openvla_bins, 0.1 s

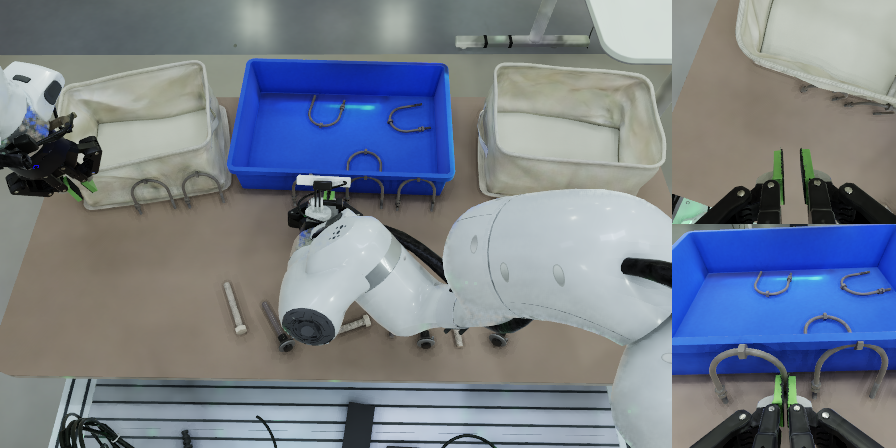R -13 -46 953, 6 -53 84, 100 4 -5, 5. L -389 -57 806, 2 30 95, 88 -46 13, 17. Camera 853, -2 -49 -87

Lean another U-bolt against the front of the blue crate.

129 127 130 128 127 128 0 128 128 128 128 128 128 51
